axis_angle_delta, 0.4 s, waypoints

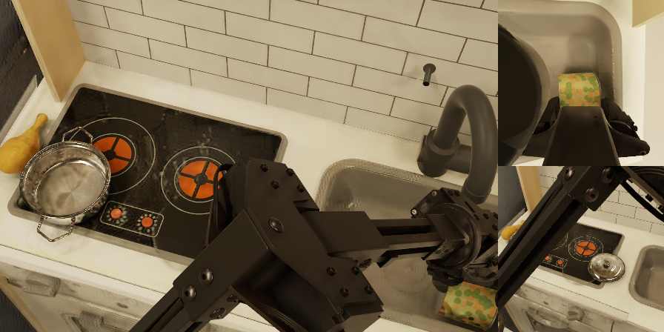R 336 -287 7, 19 -19 -96, 0 -98 20, 55. Camera 18 -160 653, 48 20 -85, 38 -93 0

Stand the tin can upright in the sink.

position: 0.1 -0.2 -0.5; rotation: 0.98 0.02 0.19 8.2; gripper: 5.6
